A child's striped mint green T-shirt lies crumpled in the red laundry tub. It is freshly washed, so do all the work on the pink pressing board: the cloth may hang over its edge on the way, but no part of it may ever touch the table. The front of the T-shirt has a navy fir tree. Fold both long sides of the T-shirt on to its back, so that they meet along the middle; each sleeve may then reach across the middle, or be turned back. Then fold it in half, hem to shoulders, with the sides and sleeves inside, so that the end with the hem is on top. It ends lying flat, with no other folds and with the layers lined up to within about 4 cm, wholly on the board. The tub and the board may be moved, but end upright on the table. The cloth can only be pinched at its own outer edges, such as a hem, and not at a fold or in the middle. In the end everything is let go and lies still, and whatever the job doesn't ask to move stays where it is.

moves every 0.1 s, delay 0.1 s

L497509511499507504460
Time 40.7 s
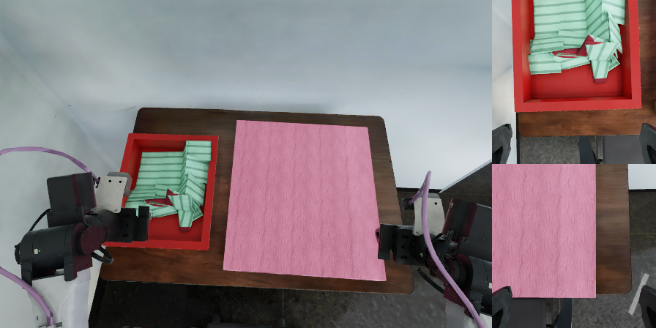C564 R578664287502588547600501494090 L436664296501589545600501495090

L495519522499514507460
L493527532498520510460
L491530537498523512479
L491527539500525513489
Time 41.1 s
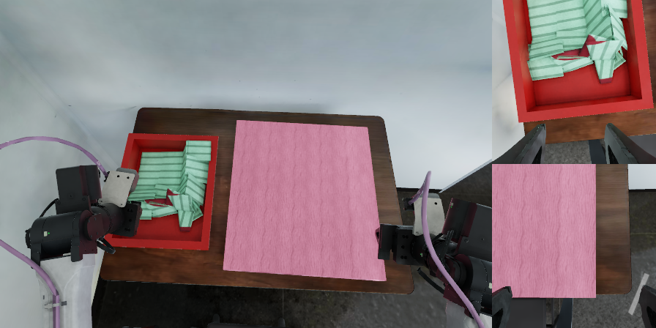C564 R578664287502588547600501494090 L434672303502592540598506481031

L491525539501526514500
L491525538501526514500
L491525538501526513500
L491526538500526513500
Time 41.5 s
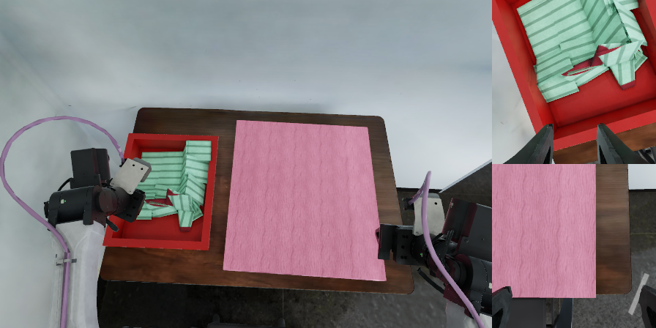C564 R578664287502588547600501494090 L432681314501592539589517458030

L492526538500527513500
L491525539500527513500
L491521540501527512500
L491518542502528512500
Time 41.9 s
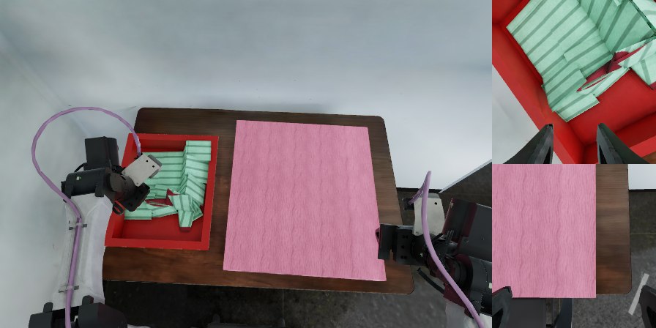C564 R578664287502588547600501494090 L429693323500594534574523437030

L492518541502528512500
L492520540501528512500
L492522539501527511500
L492523539500527511500
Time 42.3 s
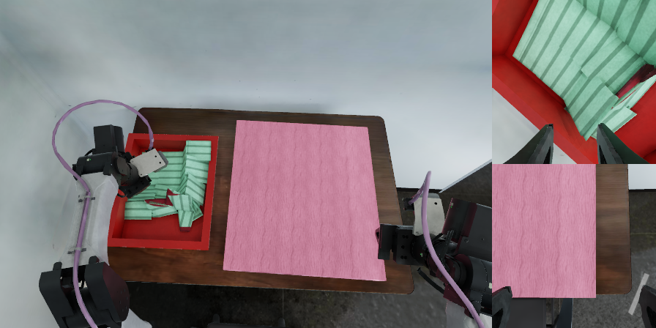C564 R578664287502588547600501494090 L426701335499594533553529420030

L493523538500528511500
L493523538499528511500
L493524538499528510500
L496516526499521507500
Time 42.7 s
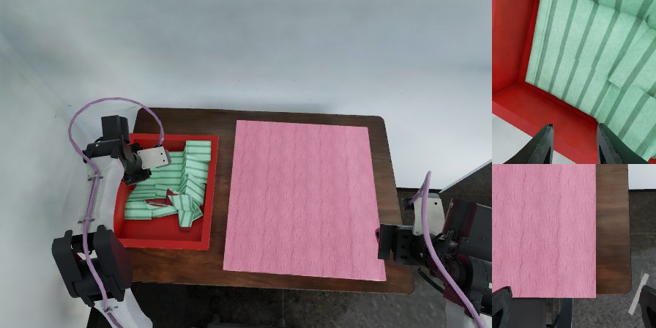C564 R578664287502588547600501494090 L423710346499595533528532409030

L497518525498518506500
L496519525498516505500
L495522529498516505500
L498520516496512503500
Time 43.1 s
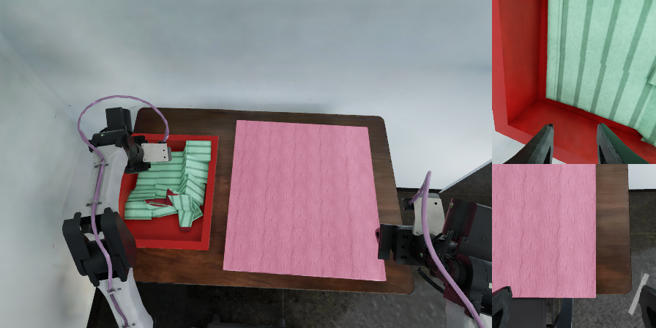C564 R578664287502588547600501494090 L421716356498594534511534407030

L499519510496508502500
L499514509496505501500
L499513513498504500500
L499514511497503500500
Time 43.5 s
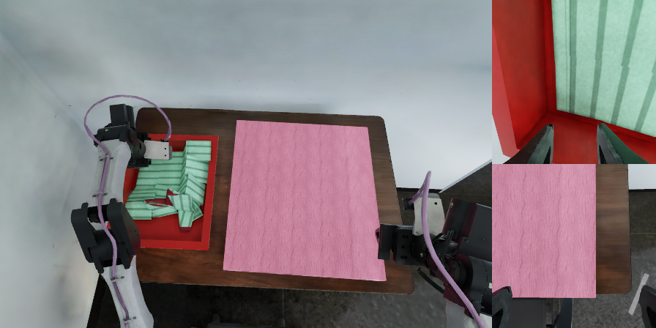C564 R578664287502588547600501494090 L419720362498594534505534406030

L501516505496502499500
L501514503496502499500
L501512502496502499500
L501510503496502499500
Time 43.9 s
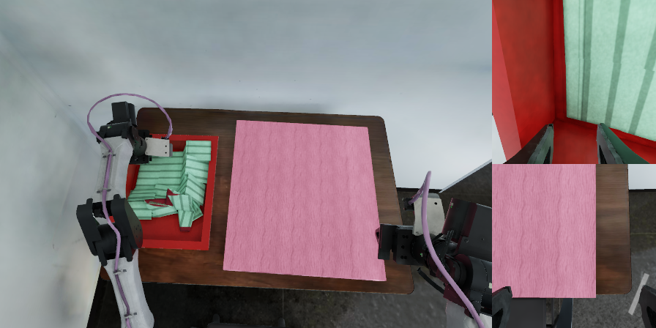C564 R578664287502588547600501494090 L419723365498594533503533406030

L501511503496501499500
L501512501496501499500
L502511498496501499500
L502509496496501499500
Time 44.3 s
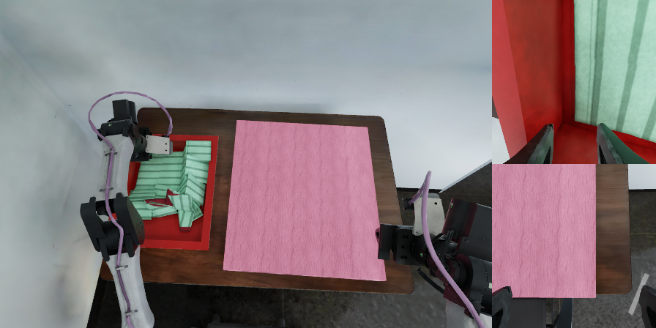C564 R578664287502588547600501494090 L419725367498594533503533406030

L502507496496501499500
L502506496497501499500
L502506496497501499500
L502507496497501499500
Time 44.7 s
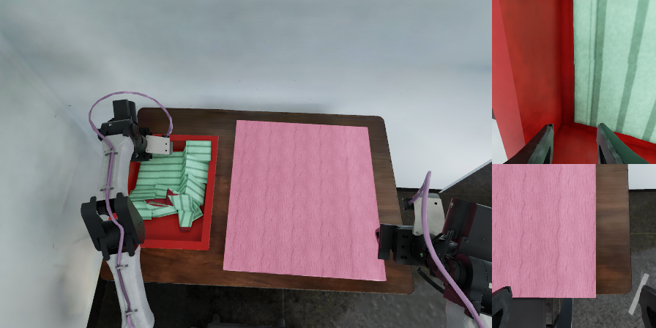C564 R578664287502588547600501494090 L418724367498594533503533406030

L502507496497501499500
L502506497
L502502498
L501498500
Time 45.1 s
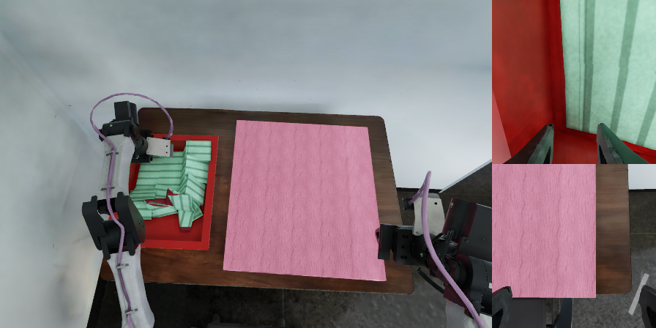C564 R578664287502588547600501494090 L419727366498595530502530405030

L501497501
L501497501
L501497501
L501498501
L501498501
L501498501
L501498501
L501498501
L501498501
L500498501
L500498501
L500498501
L500498501
L500498501
L500498501
L500500503500500500495
L500502506500500500495
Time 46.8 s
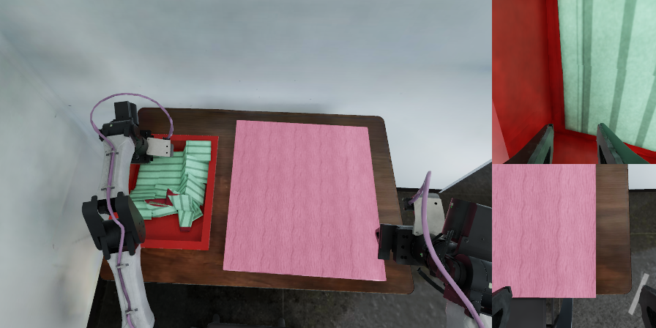C564 R578664287502588547600501494090 L419727366499595530502530405029

L500504506
L501514503
L502523499495500499500
L503523499495500499500
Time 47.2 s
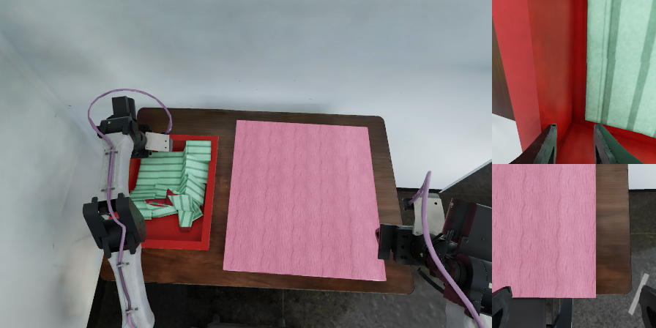C564 R578664287502588547600501494090 L418724370498594535502535406025

L502521500496500499500
L502518502
L501517501
L502519499497500500500
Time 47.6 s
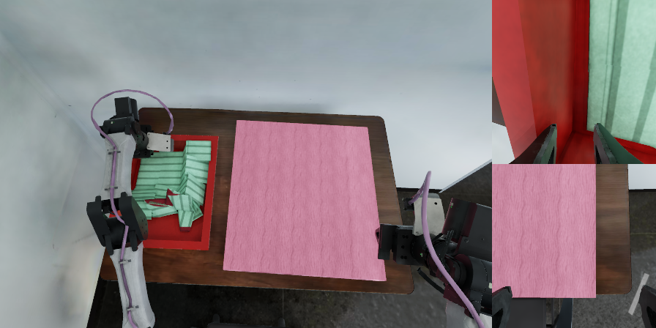C564 R578664287502588547600501494090 L419726371499594534501534406025

L502521498497500500500
L501520498497499500500
L501521498497499500500
L500522498497499500500
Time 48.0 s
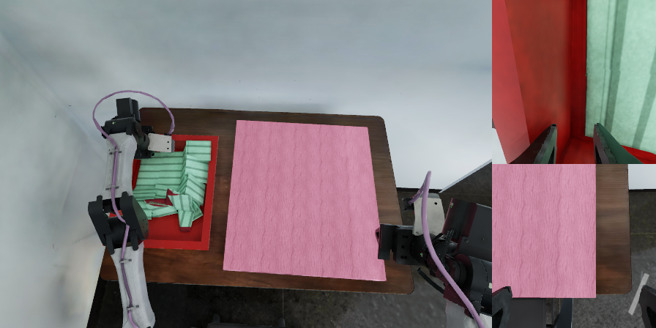C564 R578664287502588547600501494090 L419727371499594533501533406025

L500523498496499500500
L500524498496499500500
L500525498497499500500
L500521498
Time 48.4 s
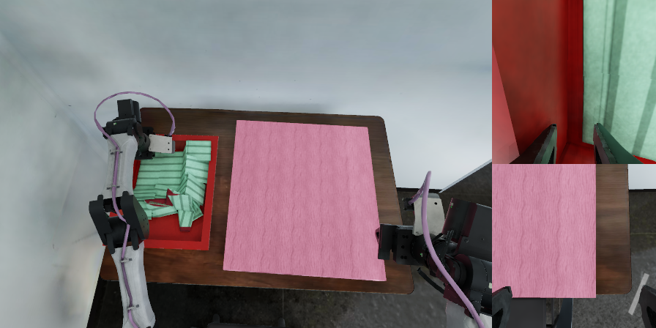C564 R578664287502588547600501494090 L419730371499595532501532405025

L500521498
L500518499
L500516499
L500516498
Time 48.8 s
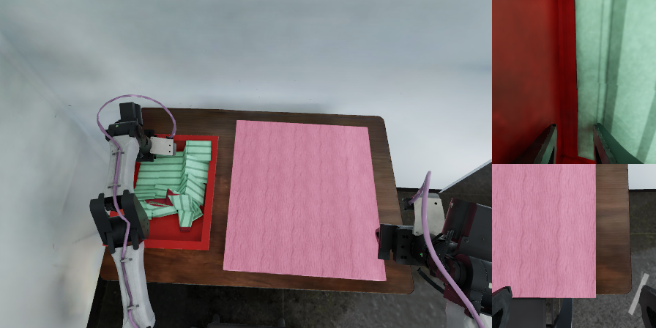C564 R578664287502588547600501494090 L419733371499595532501532405025

L500518498
L500517498
L500500500500500500500
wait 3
L500502500
L500503500
L500503500
L500503500
L500503500
L500502500
L500503500
L500503500
L500503500
L500503500
L500503500
L500502500
L500503500500500500474
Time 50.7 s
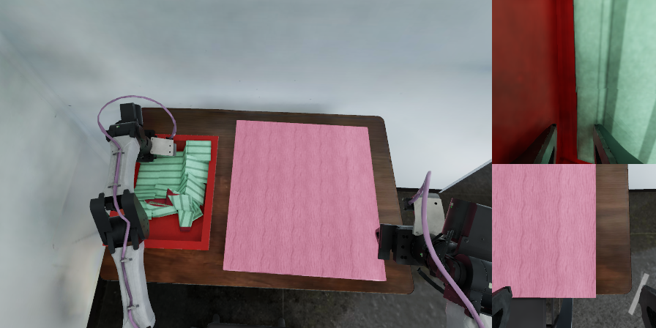C564 R578664287502588547600501494090 L419734371499595532501532405025

L500504500500500500474
L500503499499500500489
L500503498499500500489
L500503498499500500489
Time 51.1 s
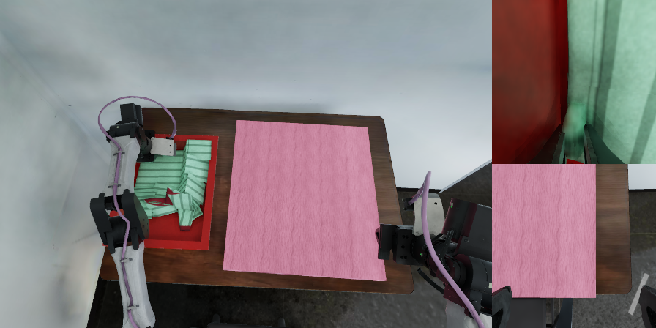C564 R578664287502588547600501494090 L419734371499594533501533406011

L500503498
L500503498
L500503497
L500503497
L500503497
L500503497
L500503497
L500503497
R500500500500500500495 L504490490498501501506
R500500500500500500495 L507477484497503502500
R500500500500500500493 L510464478495504503500
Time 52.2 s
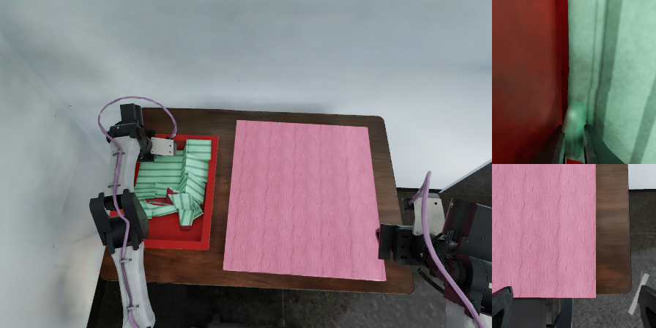C564 R578664287502588547600501494086 L420734370499594533501533406011

R500500500500500500493 L508464483497503503500
R500500500500500500493 L507454483498503504500
R500500500500500500493 L506447481499503505500
R500500500500500500493 L505442478498504505500
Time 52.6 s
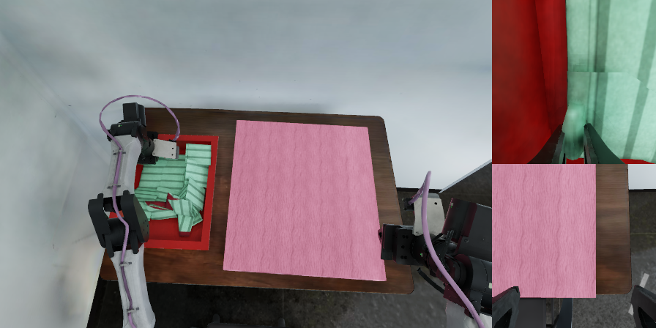C564 R578664287502588547600501494076 L423727365499596529497529404011

R500500500500500500493 L504451482499503504500
R500500500500500500493 L504452480499504505500
R500500500500500500493 L505450479499504505500
R500500500500500500493 L507444476499505506500
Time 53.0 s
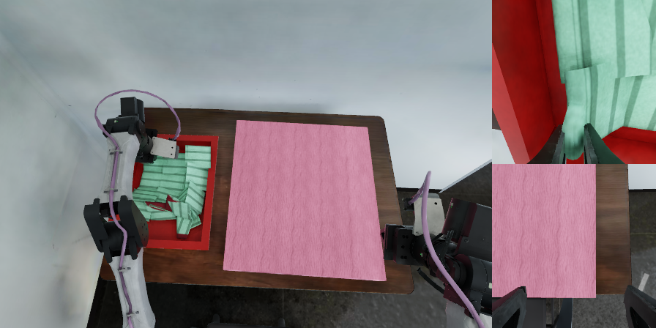C564 R578664287502588547600501494066 L425717361498596527492526404011

R500500500500500500493 L505452480499504505500
R500500500500500500493 L505450480501504505500
R500500500500500500493 L504448480503504505500
R500500500500500500493 L505442476504505506500
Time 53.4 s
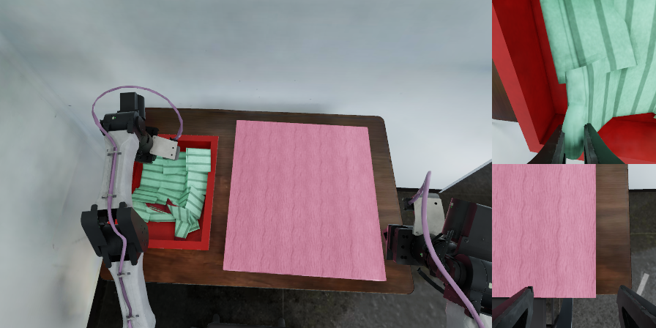C564 R578664287502588547600501494056 L428707356496597526487525404011

R500500500500500500493 L504450480504504505500
R500500500500500500493 L505452480507504505500
R500500500500500500494 L505455478508504506500
L506452476509505506500
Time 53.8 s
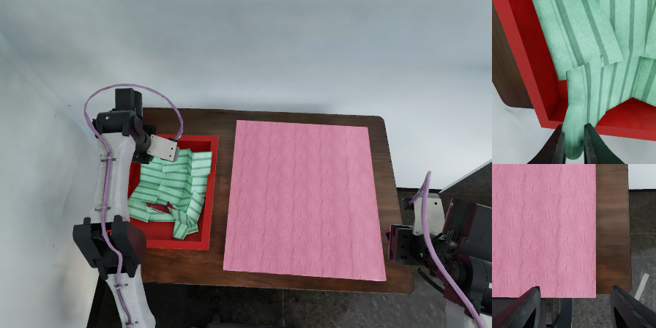C564 R578664287502588547600501494046 L430696349495596528482527405011

L503454487511504506500
L503451490513504506500
L504453487514505506500
L506450483514506506500
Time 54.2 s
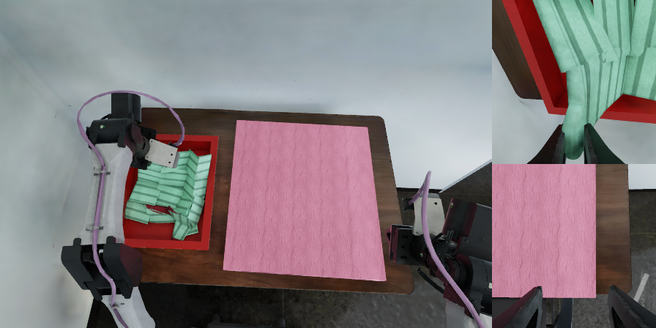C564 R578664287502588547600501494046 L432686344494593536476534409011

L504456488513504505500
R499495502505500501500 L503450490515504506500
R498490503510500502500 L503452489515504506500
R497485505515500502500 L505449486516505507500
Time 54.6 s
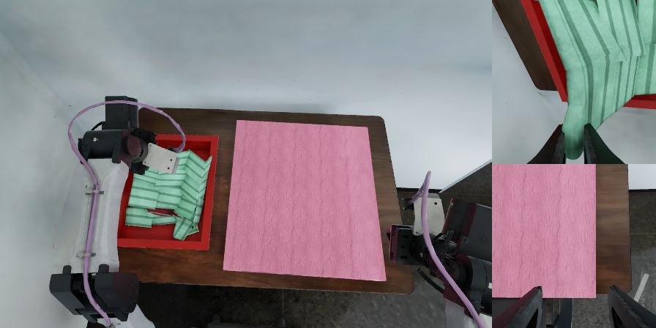C564 R578664287502588548600501494046 L435677340494589545471542414011

R497485505514500502500 L503456490514503505500
R497482508516500503500 L503451494517502505500
R497481510518500504500 L503449497519502505500
R497482510518500504500 L503451498519502505500
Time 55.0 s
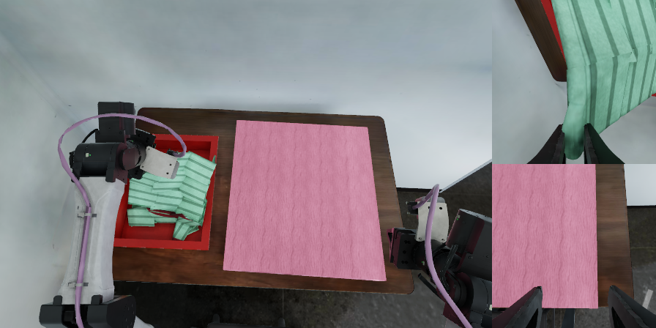C564 R578661287501580559600503494046 L437666336494582556465551422011

R495477511521499504500 L504444499523501505500
R495472513523499504500 L503438501526501505500
R496475512520499503500 L501445502523500505500
R496473513522498503500 L501442504525499504500
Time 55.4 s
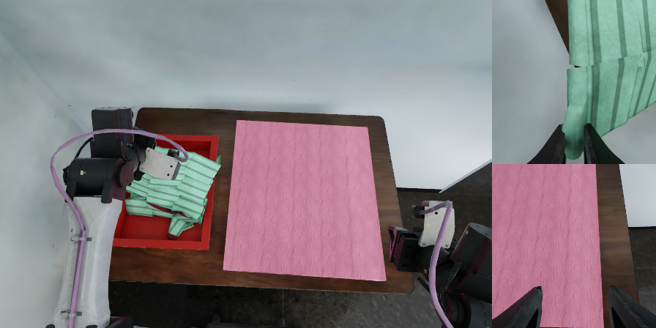C564 R577657289500571571600505495046 L440656335494573568461561431011

R496472513523497503500 L501439505526499504500
R496475512521497502500 L501445504524499504500
R495470512522496501500 L501438504526499503500
R495468513524495501500 L502434503528499503500
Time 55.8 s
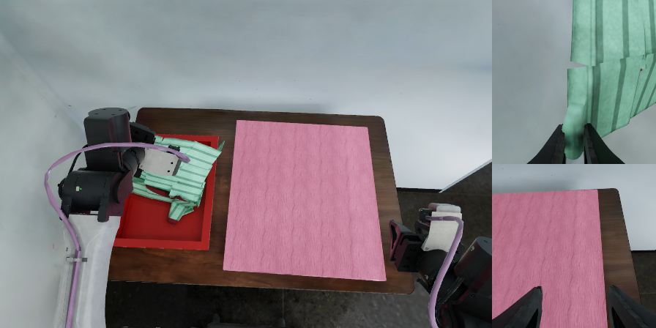C564 R576652291498556583600508498046 L442645336495559580458572444011

R496472511521496501500 L501439502526498502500
R496470511522495500500 L503435501527499502500
R495467511523494499500 L505431501528499501500
R496469510521495499500 L505434501527499501500
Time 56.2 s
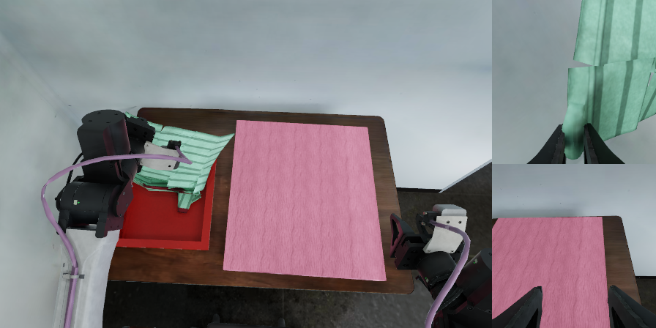C564 R575647293495541591600508502046 L444634337496545589457580458011

R495468509521494499500 L510432500527499500500
R495467508522494498500 L513430498527500499500
R495468507522494498500 L516427497528501499500
R494467507522493497500 L518424496528501497500
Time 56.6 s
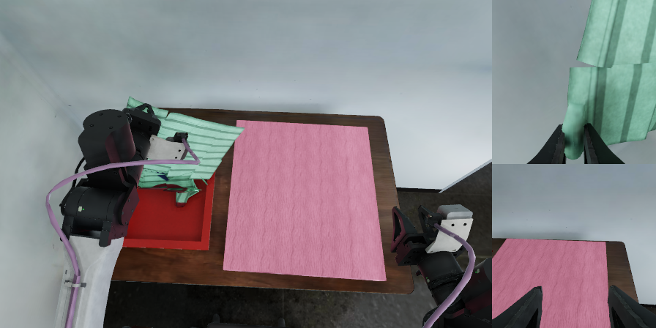C564 R574643296491526596600506508046 L451625339500531595455585472011

R494465506522492496500 L519419494529501496500
R496471504517494496500 L510428493525499496500
R496472503517494496500 L510428494525499496500
R495476501514496497500 L503443495520498496500
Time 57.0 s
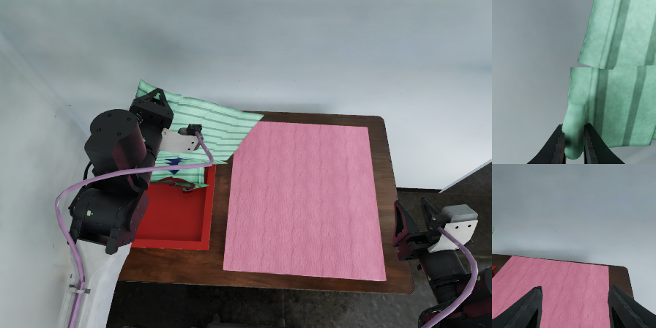C564 R574637298486512598599502514046 L458614339505517599456589487011

R495476502515495497500 L509440496521499495500
R495474502516494496500 L514437496522500494500
R495471502518493494500 L519431497524501494500
R496475501515494495500 L512439496521500494500
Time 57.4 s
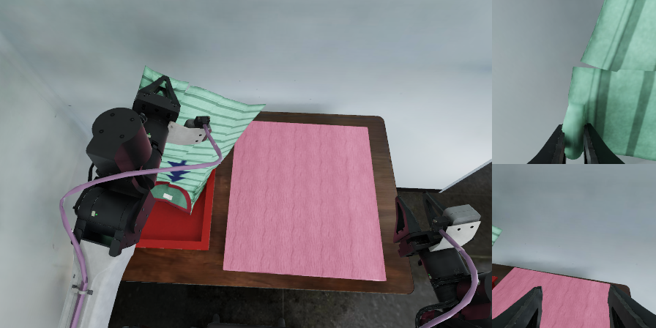C564 R573633299482501598598497518046 L465605340509506599458591499011

R496475501515494495500 L512440494521500493500
R495475502516493495500 L515440493521500492500
R495475503517493494500 L523436493522502491500
R496480502514494496500 L515444492519500492500
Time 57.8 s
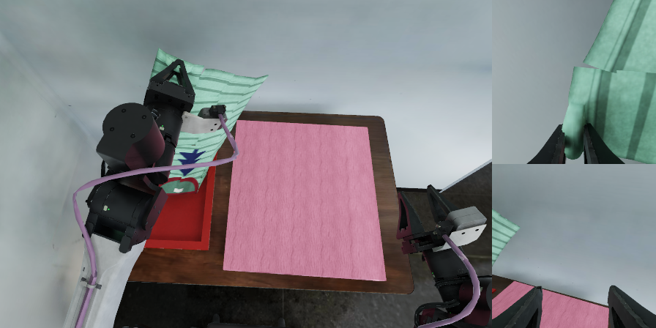C564 R571628300476490596597489523046 L474596341514495599461592511011

R497483499510496497500 L516450491517501492500
R498487498507498498500 L520455489515501492500
R498488496505499498500 L529455489514503492500
R499491497504500499500 L520459490513502493500
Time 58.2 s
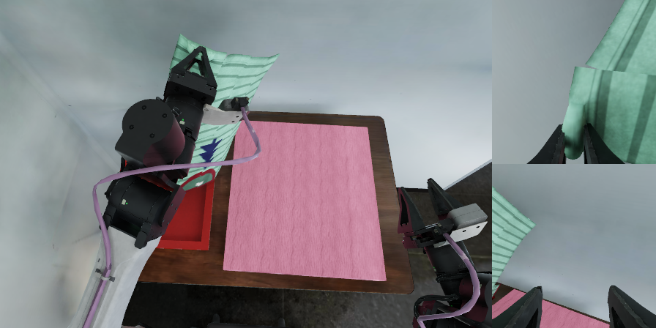C564 R571626301473485595596486525046 L485590341520487597465592519011

R500493497 L518463491511501493500
R500494498 L520466490510501492500
R500496498 L525465490510502492500
R500498499 L521470490509502493500
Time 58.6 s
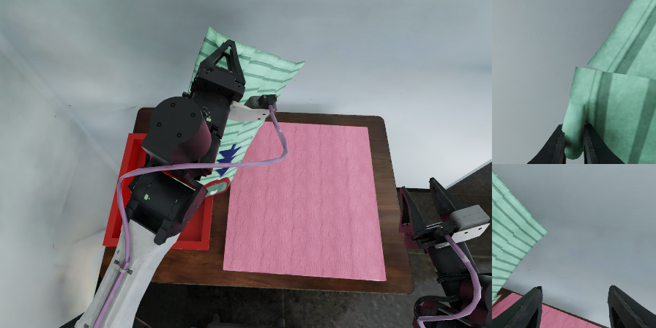C564 R571624300472483595596485525046 L496587340526484595469592524011

L514472491508500493500
L509473492508499493500
L507472491508499493500
L507473491507499493500
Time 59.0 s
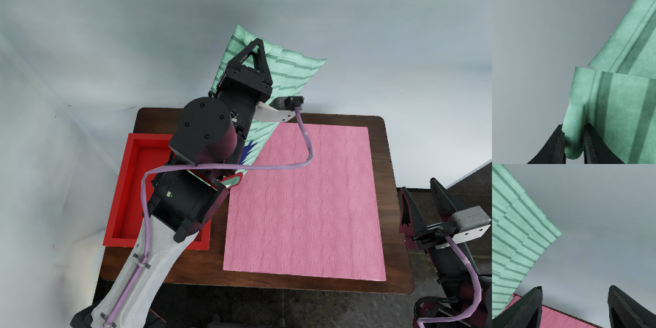C564 R571624300472482594596484525046 L504586339530482594471592527011

L503474492507498493500
L500475493506498494500
L498478493505498494500
L497479493505498494500
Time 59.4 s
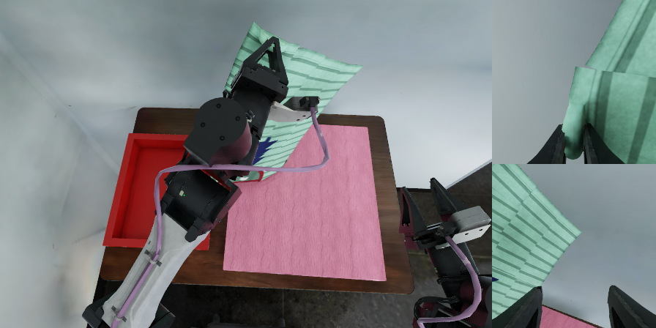C564 R571624300472482594596484525046 L509584339531480593473592529011

L498480493505498495500
L499480494505498495500
L496480494505498495500
L493482494505497495500
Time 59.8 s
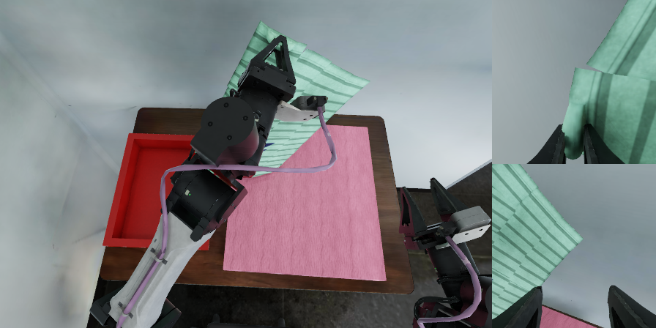C564 R571624300472482594596484525046 L512583339532479592474592530011

L490483494504497495500
L490482494505497495500
L490482494505497495500
L490482494505497495500
